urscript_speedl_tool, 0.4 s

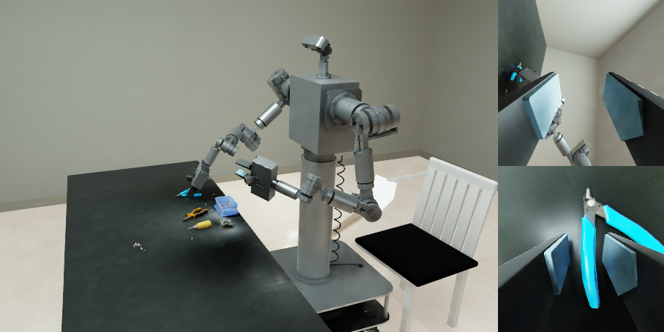R -272 836 1922, -50 87 -2, -5 0 100, 34. L -33 587 1590, -82 -21 53, 4 -95 -31, 43. Camera 854, 0 34 94, 100 0 0

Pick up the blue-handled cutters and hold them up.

speedl(in_tool([-0.005, -0.004, 0.002, 0.01, -0.01, -0.01]), a=5) # right
rq_move(255) # right
speedl(in_tool([0.000, 0.000, 0.000, 0.00, 0.00, 0.00]), a=5) # left
rq_move(123) # left
